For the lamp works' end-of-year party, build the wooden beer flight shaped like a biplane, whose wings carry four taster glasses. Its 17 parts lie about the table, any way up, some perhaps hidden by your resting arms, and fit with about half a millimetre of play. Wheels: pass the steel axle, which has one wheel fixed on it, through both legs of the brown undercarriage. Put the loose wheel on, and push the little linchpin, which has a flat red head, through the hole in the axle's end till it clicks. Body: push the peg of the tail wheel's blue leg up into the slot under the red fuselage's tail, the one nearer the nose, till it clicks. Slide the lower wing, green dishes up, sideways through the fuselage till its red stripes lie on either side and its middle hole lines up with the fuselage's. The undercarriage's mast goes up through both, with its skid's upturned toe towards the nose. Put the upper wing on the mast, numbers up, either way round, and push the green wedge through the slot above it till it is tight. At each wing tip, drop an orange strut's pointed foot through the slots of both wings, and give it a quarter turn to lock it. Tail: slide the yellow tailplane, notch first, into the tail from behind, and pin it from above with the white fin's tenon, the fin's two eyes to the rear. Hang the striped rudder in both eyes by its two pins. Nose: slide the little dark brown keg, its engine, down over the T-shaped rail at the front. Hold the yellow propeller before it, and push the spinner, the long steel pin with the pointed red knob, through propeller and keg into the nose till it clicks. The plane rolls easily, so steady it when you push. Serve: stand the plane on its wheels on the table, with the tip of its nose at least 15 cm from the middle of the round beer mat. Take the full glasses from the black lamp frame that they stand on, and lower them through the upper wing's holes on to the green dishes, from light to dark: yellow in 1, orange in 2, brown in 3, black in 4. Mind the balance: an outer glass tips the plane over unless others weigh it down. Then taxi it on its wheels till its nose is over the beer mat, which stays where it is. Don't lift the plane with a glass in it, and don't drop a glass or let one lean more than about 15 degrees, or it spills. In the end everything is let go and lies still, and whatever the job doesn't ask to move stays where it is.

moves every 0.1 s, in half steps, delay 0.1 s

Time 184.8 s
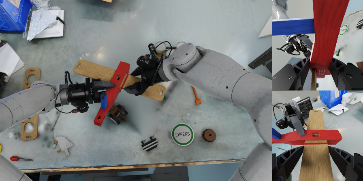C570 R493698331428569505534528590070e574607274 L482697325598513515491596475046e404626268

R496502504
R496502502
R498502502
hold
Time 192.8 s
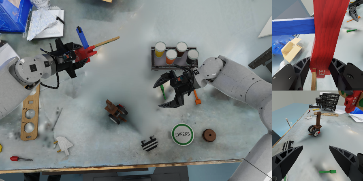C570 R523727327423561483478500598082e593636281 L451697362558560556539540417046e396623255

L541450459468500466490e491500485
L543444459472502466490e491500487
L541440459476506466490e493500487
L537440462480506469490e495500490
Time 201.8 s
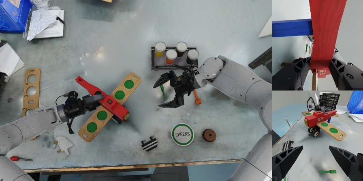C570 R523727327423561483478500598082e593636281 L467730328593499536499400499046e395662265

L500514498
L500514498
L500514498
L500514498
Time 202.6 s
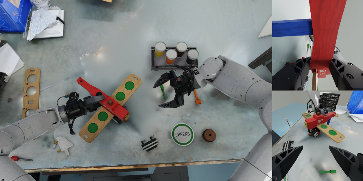C570 R523727327423561483478500598082e593636281 L467733328593499536499400499046e395665265

L498510498
L498512498
L500512498
L500512498
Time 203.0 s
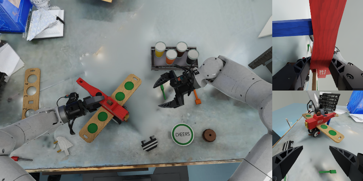C570 R523727327423561483478500598082e593636281 L467733328593499536499400499046e395666265

L500512498
L500512498
L500512498e496514494
L500510498e497512492
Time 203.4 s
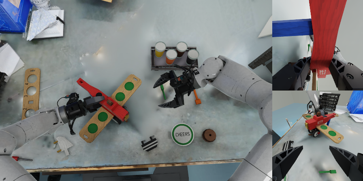C570 R523727327423561483478500598082e593636281 L468735328593500536500400499046e396667265

L496504498
L498504498
L498504498
L500504498
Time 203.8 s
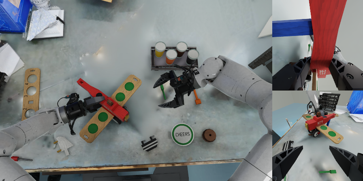C570 R523727327423561483478500598082e593636281 L467735328593499536500400499046e395668264

L500504498
L500504498
L500504498
L500504498
L500504498
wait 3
L500504498
L500506498
L498508498
L498510500
L500508500
L500508496
L502506496
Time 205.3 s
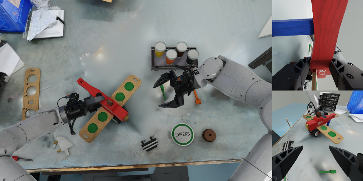C570 R523727327423561483478500598082e593636281 L467736328593499536500400499046e396668264

L502504496
L500504496
L500504496
L500504498
L500504498
L500504496
L500504496
L500504498
L500504498
L500504496
L500504496
L500504496
L500504496500500500515
L500504496500500500515
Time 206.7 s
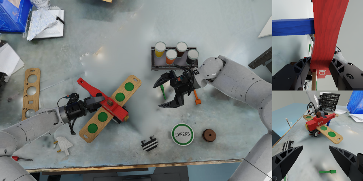C570 R523727327423561483478500598082e593636281 L467736328593499536500400499047e396669264

L500504498500500500513
hold
L502498502
L502496502
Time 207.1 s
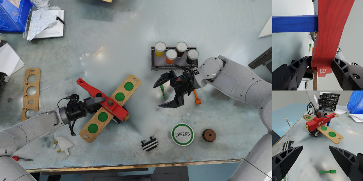C570 R523727327423561483478500598082e593636281 L467737327593500536500400500059e395669264

L502496502
L490496499
L476496494
L480498497
L480498499
L476496494
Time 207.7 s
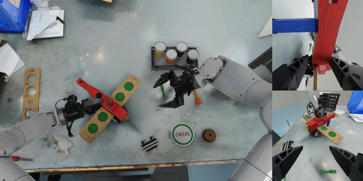C570 R523727327423561483478500598082e593636281 L464737326593499536500400499059e395669263

L478498496
L480498499
L478496496e489506483
L480498497e487506481
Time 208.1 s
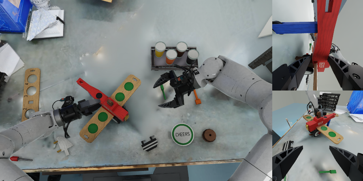C570 R523727327423561483478500598082e593636281 L460737324594500535500400499059e393669262

L480498499
L480498497
L478498496
L480498497
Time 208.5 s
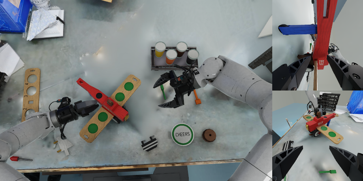C570 R523727327423561483478500598082e593636281 L457737323593499536500400499059e392669259

L486498497
L492486499
L498474502e484490477
L498474504e485492479
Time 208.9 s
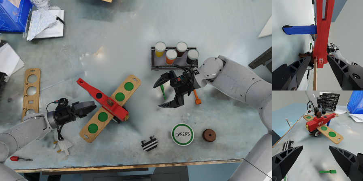C570 R523727327423561483478500598082e593636281 L456735322593501536501400500059e390668257

L496470506
L498470502
L498472504
L498484504
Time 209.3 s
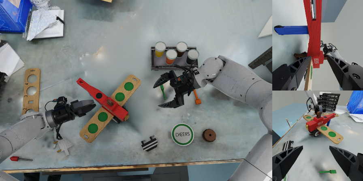C570 R523727327423561483478500598082e593636281 L455730322593500536500400499059e388666255

L498494504
L498496502
L500496502
L500496502
L498496504
L498496504
L498496504
L500496502
L500496502
L498496504
L498496504
L498496504
L500496502
L500496502
L500498502500502502500e500496502
L498504504499504510500e502486506
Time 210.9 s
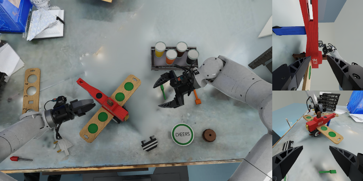C570 R523727327423561483478500598082e593636281 L455730322593500536501400500059e388664254

L496512506499508520500e501474510
L489514507500512530500e501460512
L477518508499514540500e503448512
L459520511501512548500e503436510
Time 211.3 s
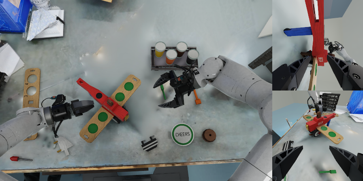C570 R523727327423561483478500598082e593636281 L452736322593522528523403502059e388658256

L439516516502512552500e504430506
L415510516502510556500e504426498
L392502519502506560500e503422490
L374492517502502560500e503422482
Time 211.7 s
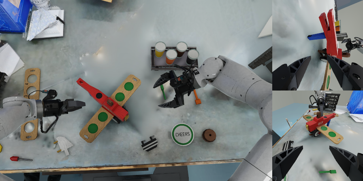C570 R523727327423561483478500598082e593636281 L435743322578559521560420501059e389644256

L367480517504498556500e506426478
L365470513504496552500e504432472
L373464507503496546500e504442470
L391462507503494538500e504454472
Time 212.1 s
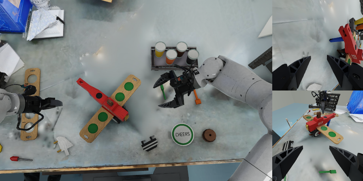C570 R523727327423561483478500598082e593636281 L407740323549584522586449502059e389632252

L416466502504494528500e504464476
L452476503503496514500e503478486
L482486505e500492494
L496492504
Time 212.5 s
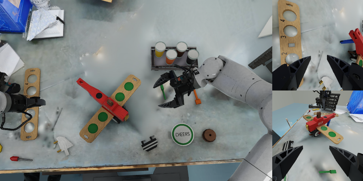C570 R523727327423561483478500598082e593636281 L395736323537590524592461505059e390627248

L500494504
L500496502
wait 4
L494508502500500506500e500502502
L470530502501500518500e500506506
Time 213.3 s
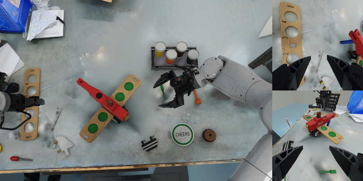C570 R523727327423561483478500598082e593636281 L394736323534591524593463505059e390627248

L446552502500498532500e499514510
L430562499499494540500e497518512
L430556501501494540500e497520510
L438544498500494534500e497518508
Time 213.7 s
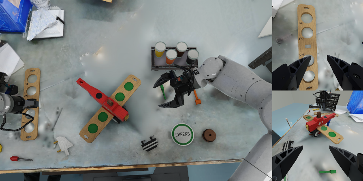C570 R523727327423561483478500598082e593636281 L380747324507596526599490508059e389629250

L462528497500496522500e498514506
L488512499501498508500e500506502
hold
hold
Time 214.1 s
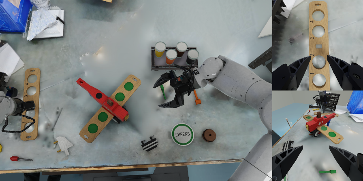C570 R523727327423561483478500598082e593636281 L375750323497597526600500510059e389631250

hold
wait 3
L500504502500500500531
L500508502500500500531
L500508504500500500518
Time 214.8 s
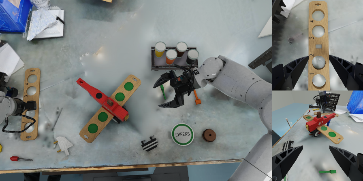C570 R523727327423561483478500598082e593636281 L375751323498597526599500510087e389632251

L500506504
L500508506
L500508506
L502512506
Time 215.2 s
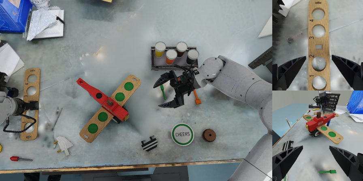C570 R523727327423561483478500598082e593636281 L375753324498597526599500510088e389633252

L502516506
L500518506
L500516504
L500510504
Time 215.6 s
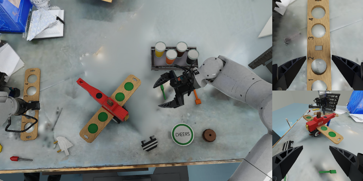C570 R523727327423561483478500598082e593636281 L375756325498596526599500510088e390635254

L500506504
L500504504
L502504504
L502504504
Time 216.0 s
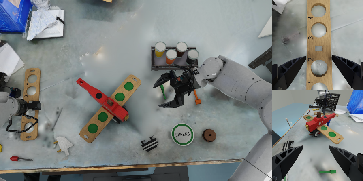C570 R523727327423561483478500598082e593636281 L375758325498597526599500510088e390636255

hold
hold
L500498504500502500460
L500498504500502500460
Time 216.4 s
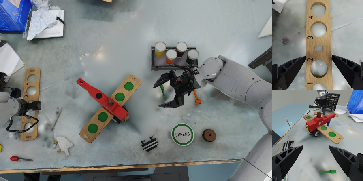C570 R523727327423561483478500598082e593636281 L375758326498597526600500510076e390636256

L498498500500500500460
L500498500500500500460
L500498500500500500460
L500500500500500500460
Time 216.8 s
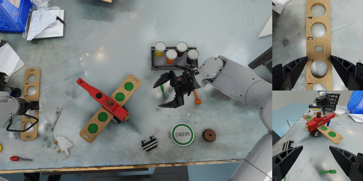C570 R523727327423561483478500598082e593636281 L375758326498597526600500510074e390636256

L500492500
L498482500
L498476500
L498476502
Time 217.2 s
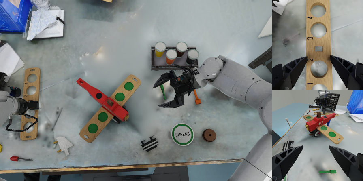C570 R523727327423561483478500598082e593636281 L375755326498597526600500510074e390634255

L498478502
L498478502
L498486500
L500494500
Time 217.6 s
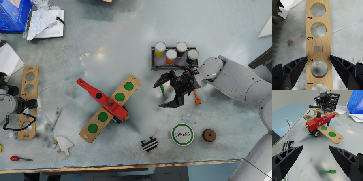C570 R523727327423561483478500598082e593636281 L375752326498596526600499510074e390633253

hold
hold
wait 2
L520488505500502498490e502494498
L579456521499510492490e508476497
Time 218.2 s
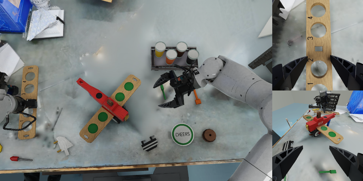C570 R523727327423561483478500598082e593636281 L376751326498597526600499509074e391630253

L652410539499522486490e515454493
L704366540501534488490e521436485
L718344513500544494490e526426474
L702342478502550500490e527424464
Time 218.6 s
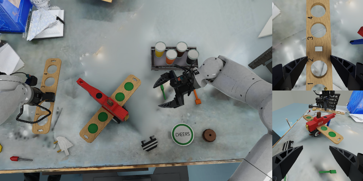C570 R523727327423561483478500598082e593636281 L412729329511597521599492488074e393621249

L662360451501550508490e527430458
L612392444501542512490e523446461
L563434462503526510490e514466475
L523472486502510506490e507486488
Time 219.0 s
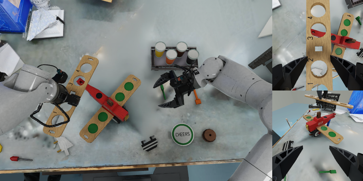C570 R523727327423561483478500598082e593636281 L437708319510598518592498461074e397611244

L506492498
hold
hold
hold
